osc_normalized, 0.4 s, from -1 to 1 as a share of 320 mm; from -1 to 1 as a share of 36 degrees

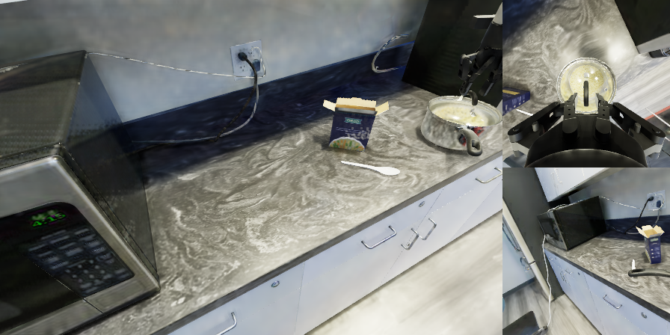R 625 -336 165, 0 1 -100, -61 -79 0, 38. Camera 341 467 492, 68 -30 -67, -47 -88 -8

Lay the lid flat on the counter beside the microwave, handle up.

[0.001, 0.000, -0.021, 0.000, 0.000, 0.014, 0.11]
